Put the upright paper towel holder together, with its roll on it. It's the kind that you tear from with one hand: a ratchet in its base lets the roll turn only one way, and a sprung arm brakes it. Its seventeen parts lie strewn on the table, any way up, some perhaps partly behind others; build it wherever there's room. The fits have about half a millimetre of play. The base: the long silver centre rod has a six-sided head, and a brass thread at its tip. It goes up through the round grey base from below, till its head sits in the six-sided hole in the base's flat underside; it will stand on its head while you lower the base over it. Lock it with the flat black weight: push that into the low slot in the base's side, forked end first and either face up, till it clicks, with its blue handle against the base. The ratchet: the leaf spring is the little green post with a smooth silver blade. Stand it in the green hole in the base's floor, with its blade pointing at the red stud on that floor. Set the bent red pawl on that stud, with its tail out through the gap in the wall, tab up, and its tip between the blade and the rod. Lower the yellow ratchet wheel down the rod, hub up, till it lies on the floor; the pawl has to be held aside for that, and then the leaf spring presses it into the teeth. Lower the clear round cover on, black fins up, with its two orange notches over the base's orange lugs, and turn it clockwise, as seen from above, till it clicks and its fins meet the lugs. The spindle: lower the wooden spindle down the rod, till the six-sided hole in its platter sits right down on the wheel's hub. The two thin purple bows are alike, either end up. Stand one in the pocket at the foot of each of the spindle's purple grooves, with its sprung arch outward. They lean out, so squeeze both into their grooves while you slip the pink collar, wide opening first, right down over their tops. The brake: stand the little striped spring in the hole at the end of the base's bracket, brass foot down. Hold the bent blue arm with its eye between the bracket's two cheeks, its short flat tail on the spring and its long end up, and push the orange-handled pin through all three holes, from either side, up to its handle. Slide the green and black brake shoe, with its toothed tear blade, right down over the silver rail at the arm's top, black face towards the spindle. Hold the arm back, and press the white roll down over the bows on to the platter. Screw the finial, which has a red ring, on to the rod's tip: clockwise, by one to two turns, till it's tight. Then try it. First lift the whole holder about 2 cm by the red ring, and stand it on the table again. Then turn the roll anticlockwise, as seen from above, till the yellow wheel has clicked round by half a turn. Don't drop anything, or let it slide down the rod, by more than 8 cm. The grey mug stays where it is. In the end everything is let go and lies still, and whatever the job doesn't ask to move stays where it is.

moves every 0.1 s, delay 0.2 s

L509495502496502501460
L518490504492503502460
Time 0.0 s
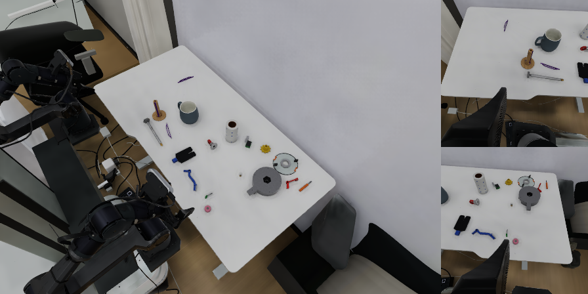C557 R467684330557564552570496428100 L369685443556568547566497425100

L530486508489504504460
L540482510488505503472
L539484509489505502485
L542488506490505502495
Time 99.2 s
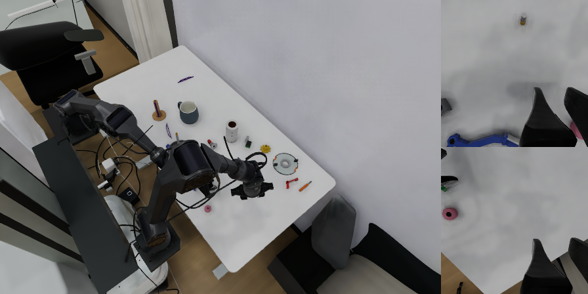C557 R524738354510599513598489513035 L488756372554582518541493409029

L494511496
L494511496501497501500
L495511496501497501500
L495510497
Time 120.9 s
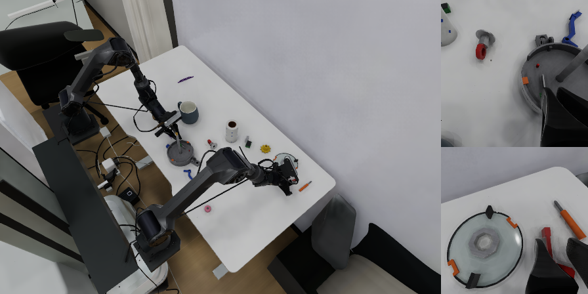C557 R573765385572563529532506406029 L448757429556565449434499425009

R503510501
R503510501
R501509500
R499507499
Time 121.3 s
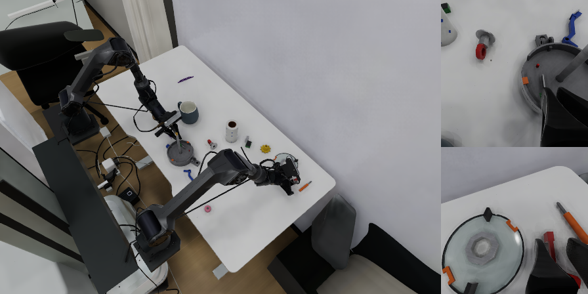C557 R575766386572563528532506406029 L448757429556565449434499425009

R498506498
R497505498
R497505499
R497505499
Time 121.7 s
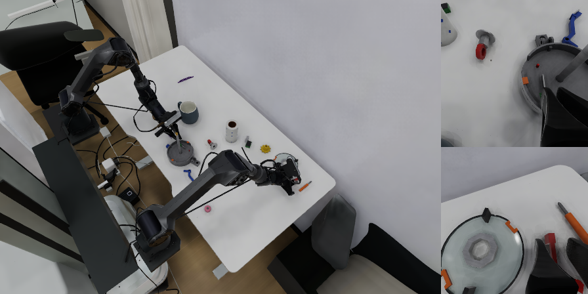C557 R575767386572564528532506405029 L448757429556565449434499425009

R497504499
R498503499
hold
R500500500500500500470
R500500500500500500470
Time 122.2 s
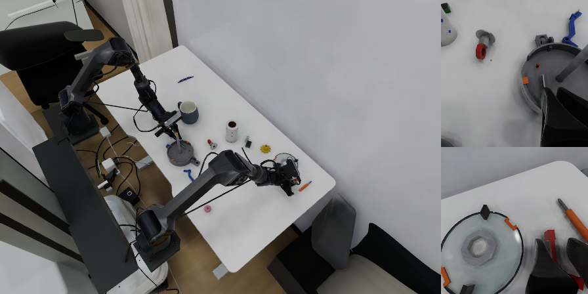C557 R575768386571565528532506405029 L448757429556565449434499425009

R500500500500500500484
hold
hold
hold
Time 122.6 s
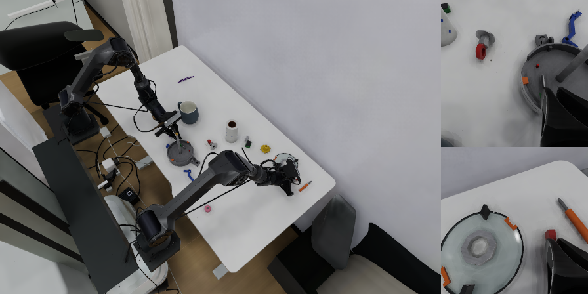C557 R575768386571565528532506405004 L448757429556565449434499425009

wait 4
R498492501 L505487503502499497521
R496484502501501502496 L510475507505499494521
R485475509506504509496 L516456512508499490512
R476467517512507515496 L519444515510499487500
R461464529519509523496 L521440519511496487500
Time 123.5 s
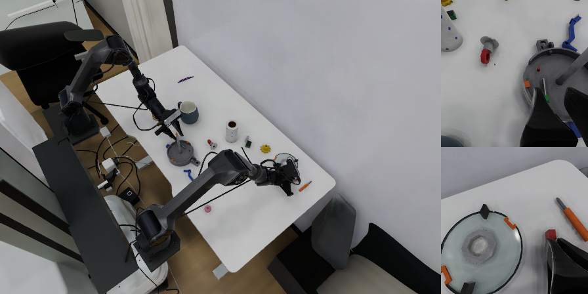C557 R573766385569567527529508405004 L450751430559565452434505425029

R449466537523511529496 L520442522510494488500
R440468539524512532496 L522458535508484492500
R437469537522512533496 L524471547506476496500
R436468534520511533496 L524485562503466500500
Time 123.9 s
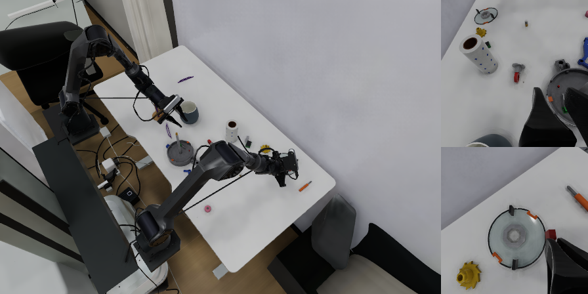C557 R561754395553577535511535407004 L457732437570561463439524424029

R435467532518511533496 L523491572501460502500
R436464531517508531496 L518494578496454505500
R437462531516506529496 L511496579492450506500
R438459531517504527496 L502499570484448508500
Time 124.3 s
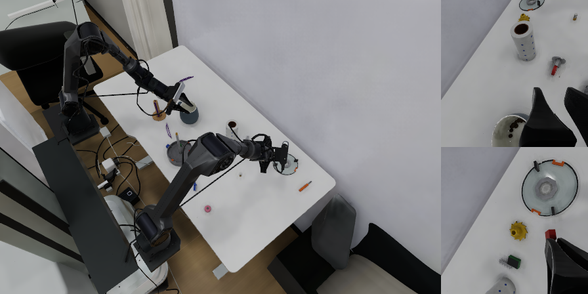C557 R541743405530583547484552416004 L463730456577564494473524407029

R439457531518503526496 L495501560477447509500
R441453531518501525496 L489503543470448508500
R443451531518500524496 L486505531466448507500
R444447529519498523496 L485504518464448506500
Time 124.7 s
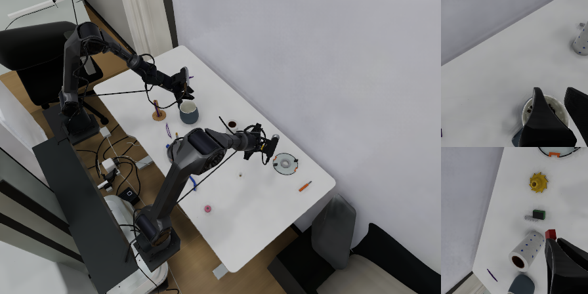C557 R524730415510579561463560429004 L462730475564574521526505404029

R445445527519498522496 L485502509463448506500
R447443524519497522496 L490499493460451506500
R449441522519496521496 L495495480456455504500
R450439519519496520496 L506487462453463501500
